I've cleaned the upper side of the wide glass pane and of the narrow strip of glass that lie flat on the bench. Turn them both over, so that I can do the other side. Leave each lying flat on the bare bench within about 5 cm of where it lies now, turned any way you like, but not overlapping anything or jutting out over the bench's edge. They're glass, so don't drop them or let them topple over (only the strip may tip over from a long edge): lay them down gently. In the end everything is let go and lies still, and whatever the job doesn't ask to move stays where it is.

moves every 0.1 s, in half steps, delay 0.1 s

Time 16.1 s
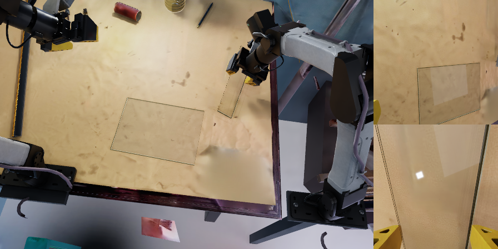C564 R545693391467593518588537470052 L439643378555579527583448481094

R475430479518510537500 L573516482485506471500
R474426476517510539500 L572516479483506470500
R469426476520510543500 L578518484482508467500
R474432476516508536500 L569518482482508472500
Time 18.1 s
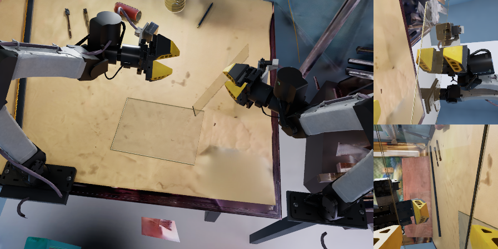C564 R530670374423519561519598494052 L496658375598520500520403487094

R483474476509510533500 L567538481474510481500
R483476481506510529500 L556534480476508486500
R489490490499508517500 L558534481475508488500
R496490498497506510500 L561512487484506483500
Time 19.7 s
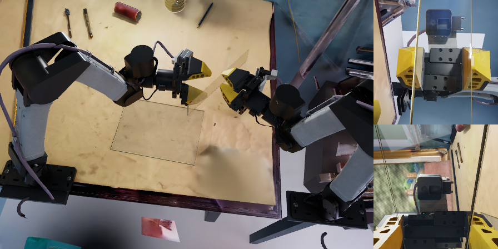C564 R528668371425504566503600497052 L518667364599502490503400503094

R493480497 L527494495
R493480497 L522496500
R493480497 L519496502
R496480500505500504500 L514494507
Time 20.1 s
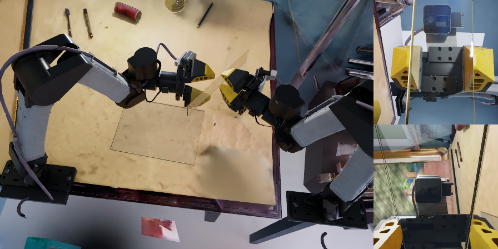C564 R527668370425504566503600496052 L520667363599502490502400503094

R497480501505500504500 L513494506
R499480502505500503500 L513494504
R499480502505500503500 L513494504
R499480502505500503500 L513494504
R499480502505500504500 L513494504
R499482502505500504500 L513494504
R499484502 L513494504
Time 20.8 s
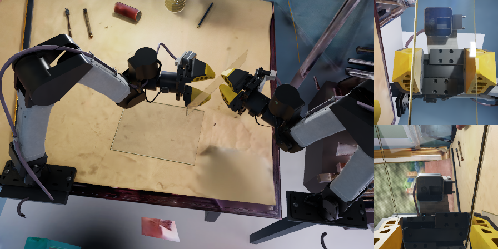C564 R527668370425504565502600496052 L520667363600502491502400503094

R499484502 L510496503
R499484502 L504500500
R499484502
R499484502
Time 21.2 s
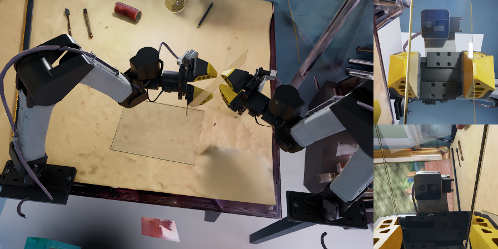C564 R527668370425504565502600496052 L522666363600501491501400502094

R499484502
R499486502
R499488502
R499492502
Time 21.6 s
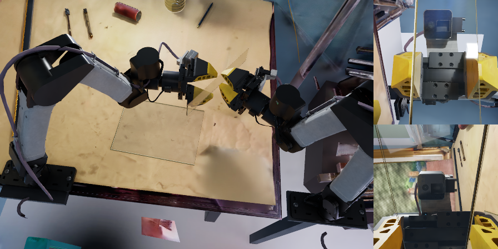C564 R527667370424503566501600497052 L522666363600501491501400502094

R497494501
R498494504
R499494502
R498494504
R497494501
R497494501
R498494504
R499494502
R497494501 L500500500501500498495
R496494503 L500500500501500498495
R498494504 L500500500500500500490
R498494504 L500498500500500500490
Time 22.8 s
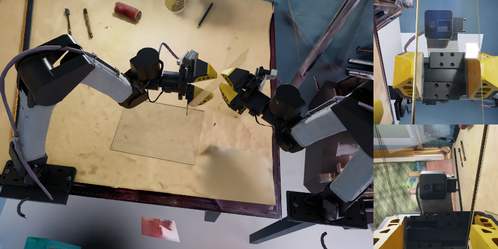C564 R527666370424503566501600498052 L522667363600501491501400502088

R498496504 L500498500500500500490
R498494504 L500498500500500500490
R498496504 L500498500500500500490
R496494503 L500498500500500500490
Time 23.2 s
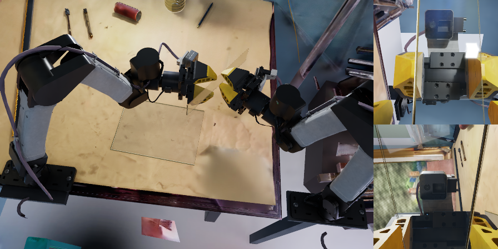C564 R527666370424502566501600498052 L522667363600501491501400502072

R498496504 L500498500500500500490
R498496504 L500498500500500500490
R497494501 L500498500500500500490
R497496501 L498502499499500502490
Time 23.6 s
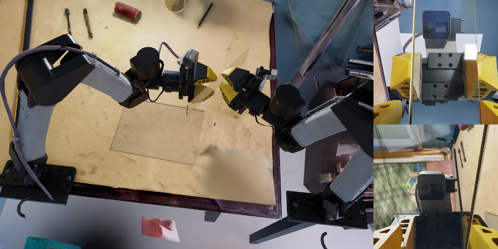C564 R527666370425503566501600497052 L522666364600500491500400502057

R497494501 L496504498499502502490
R497492501 L497506496499502502490
R497492501 L497506496499502502495
R497492501 L496506498499500502495
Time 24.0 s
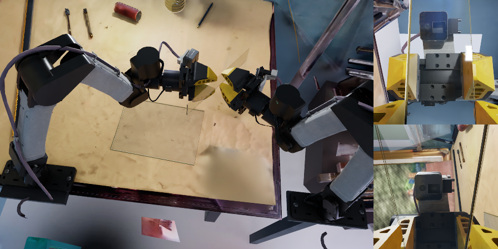C564 R527667370425503566502600497052 L522666364600500491500400501051

R496492500 L496506498499500502495
R496492500 L496506498499500502505
R497492501 L497506496
R497492501 L497506496
R497492501 L497506496
R496492500 L497506496
R496492500 L497506496
R497492501 L497506496
R497492501 L497506496
R497492501 L497506496
R496492500 L497506496
R496492500 L497506496
R497492501 L497506496
R497492501 L497506496
R497492501 L496506498
R497492501 L496506498
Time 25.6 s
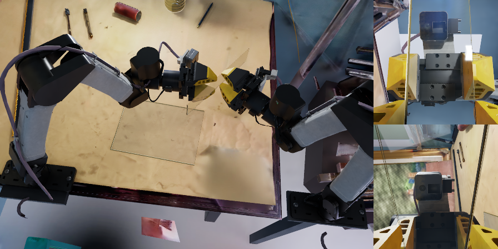C564 R527667370425503566502600497052 L522666364600500492500400501051

R497492501 L498504499
R497492501502500501533 L498504499
R497492501502500501533 L498504499
R499496502502500501518
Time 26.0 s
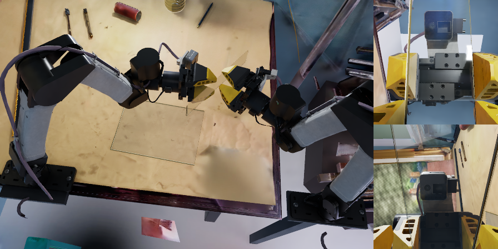C564 R527666370425502566501600498075 L522667363600501492502400503051

L503486504
R500502504 L503486504
R500504504 L503488504
R504504500 L503488504
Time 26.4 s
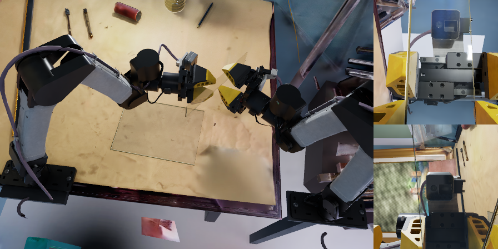C564 R527665370425501566500600498085 L521668363600502492502400503051

R508504497 L503488504
R519504487 L503488504
R530506474 L503490504
R537504460501498494500 L502490505
R542504458503498490500 L501490512
R535506455508494484509 L501492516504498502500
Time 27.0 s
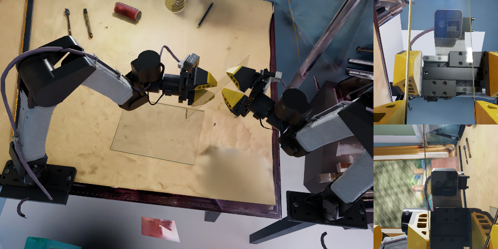C564 R530662366424498565498600501085 L522668361599502489502400502051

R525526452507490472509 L502492519505498503500
R512530448511484463505 L506488525515498505500
R503520446519480460500 L511482532524498505500
R497514445526476459500 L519474540536498508500
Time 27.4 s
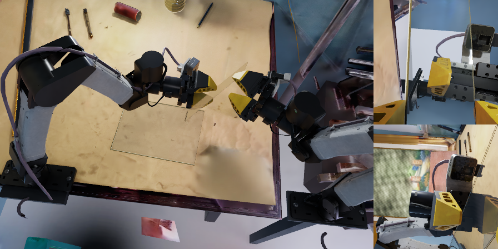C564 R532659359420501560507599507093 L522674361599511489512401505051

R493516441527474457500 L523464549544500510500
R491518440528474456500 L524460551550500511500
R488510441531474457500 L526450557556502509500
R484502446532472460500 L528446558558502508500
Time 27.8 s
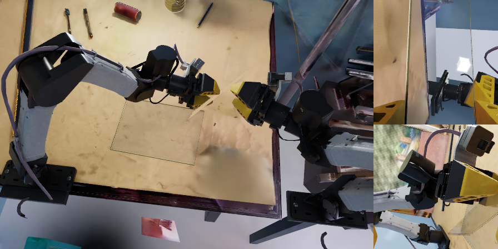C564 R532658351415511551524595521093 L524681364595530488529405495051

R482494449534472461500 L529446560560502509500
R480486453538472463500 L529452560559502511500
R483482452538472463500 L530460559558504512500
R484484455538472463500 L531470559556504513500
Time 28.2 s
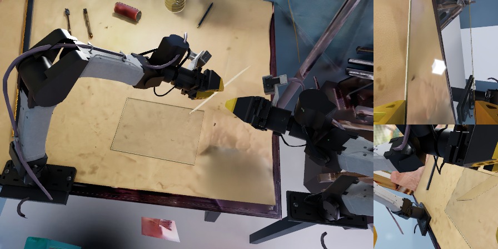C564 R530657342411522541538585537093 L527681369589545492542413476051

R484484455537472464500 L533484556554504517500
R483486456537472464500 L533502551550504521500
R485488457537474464500 L532510549548504525500
R488490461538476463500 L533506551548502525500
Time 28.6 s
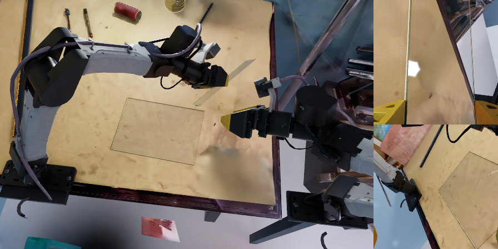C564 R527653333410532530544571556093 L529682374581558500553427457051

R489490464538476463500 L534500554549502523500
R490490466538478463500 L533498556549502523500
R490490466538478463500 L531500555549502523500
R491492467538478463500 L529504556548502525500
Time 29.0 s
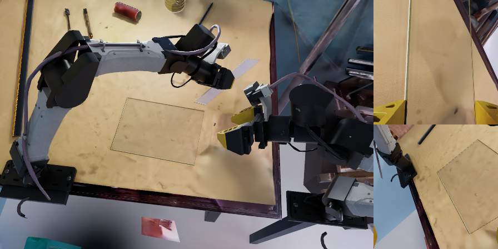C564 R524650324413543522544553572093 L533686379570570510562446443051

R490494469536480462500 L529504556547502527500
R490498471534480461500 L529504556544500528500
R491502473535480459500 L529504556545500526500
R491502473535480459500 L527504555545500526500
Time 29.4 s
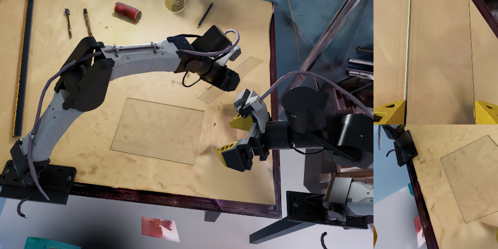C564 R522645315418554517540533585093 L536691384558579521567468433051

R491502473535480459500 L523504553543500525500
R491502473535480459500 L519508549539500521500
R491502473537480460500 L517508544532498516500
R494506488527488471500 L510512536524498509500
